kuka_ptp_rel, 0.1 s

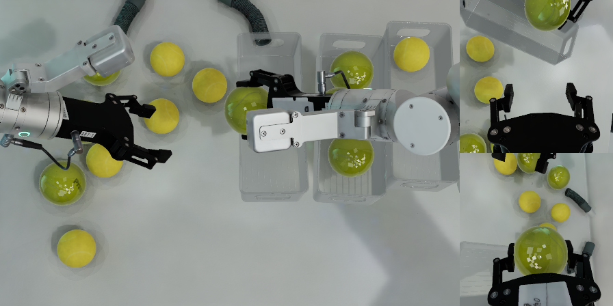R joints 80 34 -87 -69 30 -2 44, 573 -26 157, 28 73 -63, 87 9 49, 62. L joints -80 38 83 -59 -53 34 -65, 544 106 156, 7 -74 -67, -90 -34 28, 70. Camera 304 -2 867, 28 1 -96, -1 -100 -1

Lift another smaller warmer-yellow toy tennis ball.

R: PTP_REL {A1 0.56, A2 -1.77, A3 -0.50, A4 1.31, A5 -0.67, A6 5.47, A7 -2.38}
R: GRIP(49.1)
L: PTP_REL {A1 0.03, A2 -1.72, A3 1.67, A4 3.48, A5 3.12, A6 -3.78, A7 0.32}
L: GRIP(69.8)
